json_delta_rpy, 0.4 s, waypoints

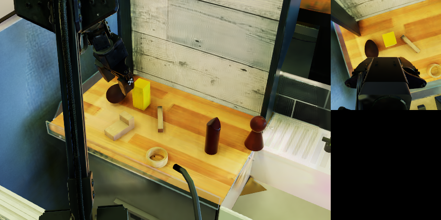R 346 212 90, 30 -6 -95, -25 -97 -1, 47. Camera -192 -222 604, 65 39 -65, 52 -86 0

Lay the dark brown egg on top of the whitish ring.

{"arm": {"position": {"x": 13.6, "y": 35.4, "z": -7.4}, "rotation": {"roll": -2.7, "pitch": -8.4, "yaw": 2.0}, "grip": 0.94}}
